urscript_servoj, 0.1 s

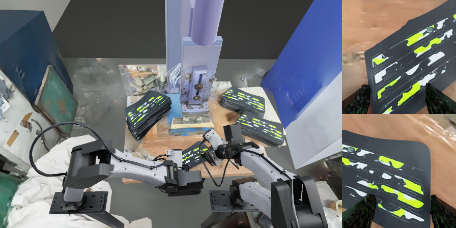R joints 10 59 18 -23 -22 -28, 197 -213 17, 34 44 -83, 69 -72 -9, 59. L joints -86 115 73 -37 -34 -84, 121 -74 18, 57 -11 -82, -2 -99 11, 58. Camera -176 -43 853, 57 -1 -82, -1 -100 0
servoj([0.1695, 1.0262, 0.3144, -0.3990, -0.3892, -0.4837]) # right
rq_move(95) # right
servoj([-1.5058, 2.0153, 1.2698, -0.6507, -0.5975, -1.4680]) # left
rq_move(97) # left

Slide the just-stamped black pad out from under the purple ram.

servoj([0.2064, 0.9789, 0.2856, -0.5577, -0.4780, -0.5490]) # right
rq_move(94) # right
servoj([-1.5752, 2.0361, 1.3023, -0.7528, -0.5832, -1.6636]) # left
rq_move(99) # left
